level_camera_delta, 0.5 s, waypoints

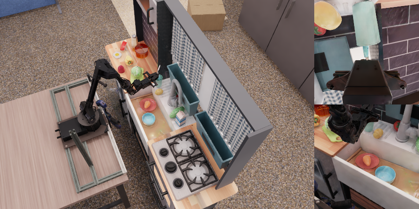R -12 1105 902, 81 -3 59, -58 -15 80, 4. Camera 1214, 0 84 55, 100 1 0

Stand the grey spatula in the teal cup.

R498516505500498500496
